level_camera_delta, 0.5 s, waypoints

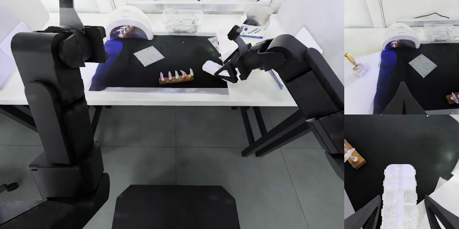R 173 370 396, -57 72 41, 58 -1 82, 66. L -182 237 352, 6 46 89, 100 -1 -6, 0. Base. Camera 390, 0 86 50, 100 -1 0

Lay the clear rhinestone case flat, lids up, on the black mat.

R501503501500500499479 L515499499501510497540 B500500500
